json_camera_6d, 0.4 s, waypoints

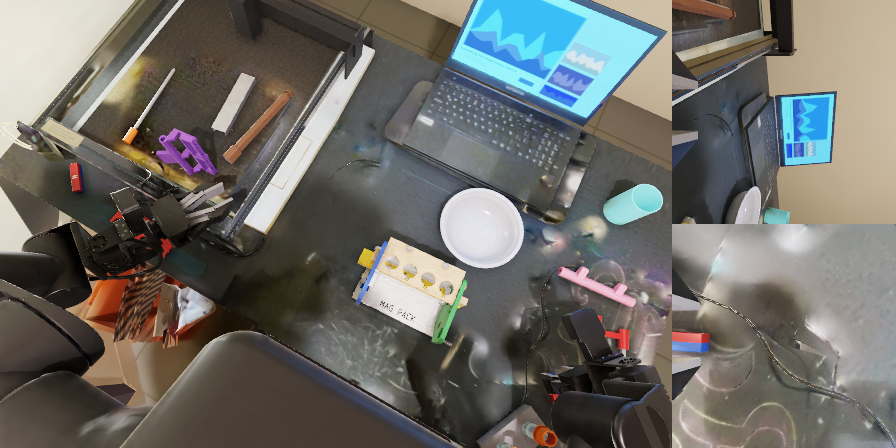R 423 293 790, -4 23 97, 95 -28 10, 37. L -215 -50 783, 82 -48 32, 57 77 -30, 32. Camera 899, 0 -28 -96
{"right": {"position": [0.423, 0.293, 0.790], "rotation": [-0.298, -0.932, 0.207, 0.954, -0.281, 0.105], "gripper": 0.037}, "left": {"position": [-0.215, -0.050, 0.783], "rotation": [0.102, -0.429, -0.898, 0.567, 0.766, -0.302], "gripper": 0.032}}

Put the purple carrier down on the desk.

{"right": {"position": [0.429, 0.301, 0.799], "rotation": [-0.254, -0.935, 0.249, 0.967, -0.242, 0.076], "gripper": 0.037}, "left": {"position": [-0.296, -0.081, 0.793], "rotation": [0.009, -0.313, -0.950, 0.862, 0.485, -0.152], "gripper": 0.032}}
